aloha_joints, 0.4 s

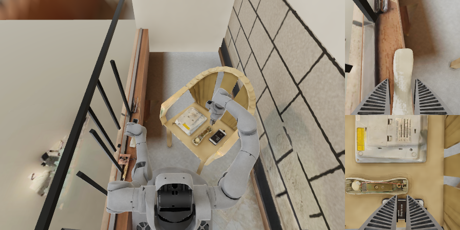R joints 49 -38 -114 -65 53 -66 48, 597 -318 174, 4 0 -100, 68 -73 2, 16. L joints 27 -14 -11 -85 85 69 -63, 597 301 29, 39 11 -91, -13 -98 -17, 53. Camera -132 14 1352, 57 -2 -82, -2 -100 1
[0.477, -0.250, -0.195, -1.478, 1.475, 1.199, -1.094, 0.45, 0.853, -0.655, -1.995, -1.136, 0.920, -1.146, 0.843, 0.14]

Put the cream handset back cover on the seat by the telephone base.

[0.477, -0.253, -0.196, -1.476, 1.474, 1.199, -1.086, 0.24, 0.853, -0.655, -1.995, -1.136, 0.920, -1.146, 0.843, 0.15]
